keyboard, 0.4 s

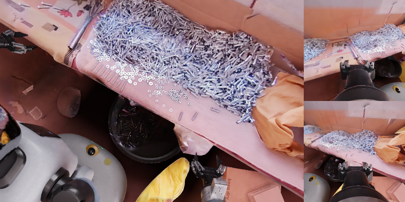R 209 1038 116, 8 69 72, 99 3 -14, 78. L -524 1033 608, 55 70 45, 65 -3 -76, 78. Camera 1231, 0 95 31, 100 0 0

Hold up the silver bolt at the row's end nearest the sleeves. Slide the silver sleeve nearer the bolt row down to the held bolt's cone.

R> a11 f11 w21 k1 e1 x12 L> d45 f14 s11 k2 q3 j1 x12
